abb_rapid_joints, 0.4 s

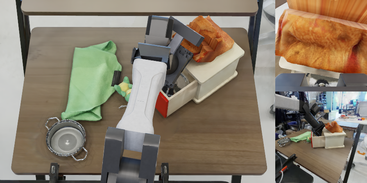R joints -8 155 142 -45 19 26, 595 -125 63, 45 -40 -80, -64 -77 2, 14. Camera -16 -63 1056, 50 2 -87, 4 -100 0
MoveAbsJ [-8.3,155.3,142.3,-44.9,19.2,25.6], vmax, fine, tool0;
g_MoveTo 14.0;

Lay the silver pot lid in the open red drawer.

MoveAbsJ [-8.7,157.6,142.8,-44.9,17.9,26.1], vmax, fine, tool0;
g_MoveTo 0.0;
